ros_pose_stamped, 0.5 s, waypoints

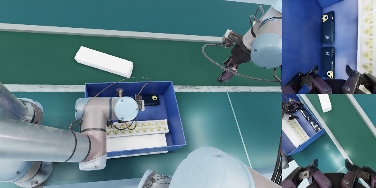R 519 -304 308, 1 0 -100, 97 -26 0, 87. L 353 61 53, 39 17 -91, -84 -35 -42, 87. Camera 22 -3 862, 47 -2 -88, 26 -95 16
right_pose: {position: {x: 0.5190, y: -0.3041, z: 0.3081}, orientation: {x: 0.794, y: 0.608, z: 0.002, w: 0.001}}
right_gripper: {position: 0.0873}
left_pose: {position: {x: 0.3528, y: 0.0612, z: 0.0535}, orientation: {x: -0.812, y: 0.542, z: -0.117, w: 0.181}}
left_gripper: {position: 0.0872}

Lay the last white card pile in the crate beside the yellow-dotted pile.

right_pose: {position: {x: 0.5191, y: -0.3041, z: 0.3080}, orientation: {x: 0.794, y: 0.608, z: 0.002, w: 0.001}}
right_gripper: {position: 0.0874}
left_pose: {position: {x: 0.3586, y: 0.0451, z: 0.2143}, orientation: {x: -0.810, y: 0.585, z: -0.007, w: 0.022}}
left_gripper: {position: 0.0876}
